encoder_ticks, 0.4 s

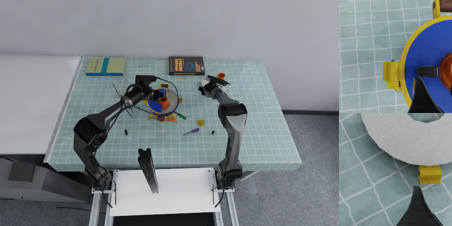R joints 8 122 -85 -29 35 56, 503 -285 59, 44 -23 -87, -45 -89 1, 44. L joints -42 100 -87 19 56 -42, 378 70 201, 49 -7 -87, -10 -99 3, 34. Camera -194 -8 968, 52 -2 -85, -1 -100 2
2134,3434,1086,1716,2451,2683,44,1573,3181,1057,2268,2688,1571,34

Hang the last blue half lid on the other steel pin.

2123,3474,1054,1703,2429,2677,45,1573,3181,1057,2268,2688,1571,34
